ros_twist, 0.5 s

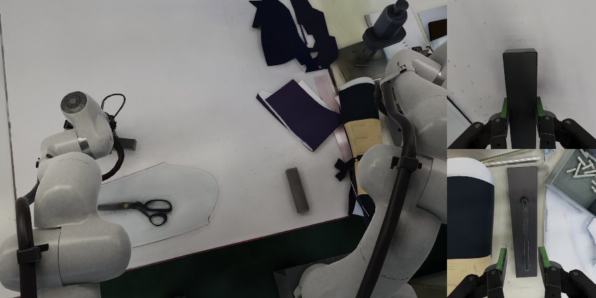R 515 -723 121, 2 -2 -100, -6 -100 2, 46. L 613 258 45, -1 -1 -100, 94 -33 -1, 37. Camera 161 -23 1267, 27 -6 -96, -23 -97 0

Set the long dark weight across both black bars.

right_twist: {linear: {x: -0.001, y: 0.000, z: -0.002}, angular: {x: 0.00, y: 0.00, z: 0.00}}
right_gripper: {position: 0.046}
left_twist: {linear: {x: 0.001, y: -0.001, z: 0.001}, angular: {x: 0.00, y: 0.00, z: 0.00}}
left_gripper: {position: 0.000}
